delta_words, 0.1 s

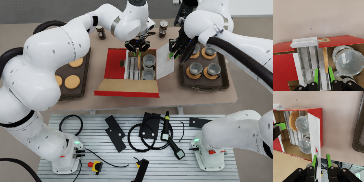R 179 739 541, -35 93 -9, 94 35 -4, 25. L -6 798 600, 0 100 0, 100 0 -4, 22. Camera 959, -1 91 42, 100 1 0

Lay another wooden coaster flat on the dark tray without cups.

R right 0 close 1 L right 4 down 7 tipaway 0 close 1
